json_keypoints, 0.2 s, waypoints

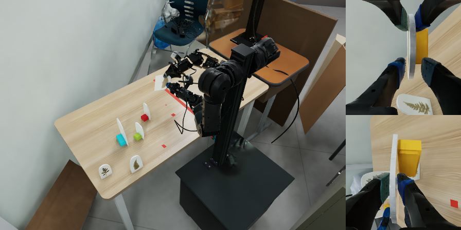R 403 70 204, 48 68 -55, -3 -62 -79, 6. L 350 89 189, 99 7 -9, -3 -61 -79, 20. Camera -435 716 1048, 52 -43 -74, -64 -77 0
{"right": {"points": [345.6, -12.2, 270.0, 403.5, 77.7, 214.0, 402.7, 61.8, 193.6]}, "left": {"points": [230.9, 80.3, 199.8, 349.6, 76.5, 173.6, 350.6, 101.0, 205.1]}}

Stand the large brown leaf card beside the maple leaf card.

{"right": {"points": [345.3, -13.6, 268.8, 402.7, 74.4, 210.0, 402.1, 62.1, 194.3]}, "left": {"points": [229.3, 80.2, 198.7, 348.0, 76.1, 172.1, 349.1, 101.1, 204.3]}}
